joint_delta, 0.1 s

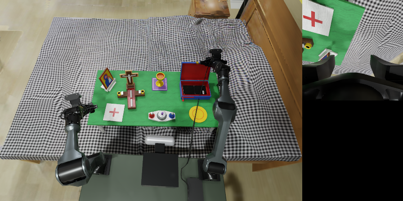R joints -7 144 -130 18 29 -21, 685 -345 443, 82 5 -57, -6 100 0, 35. L joints 21 68 -42 1 39 0, 263 397 460, 50 18 -85, -34 94 0, 71. Camera -138 21 1347, 47 1 -88, 5 -100 2

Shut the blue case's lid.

R500500500500500500499 L500500500500500500501
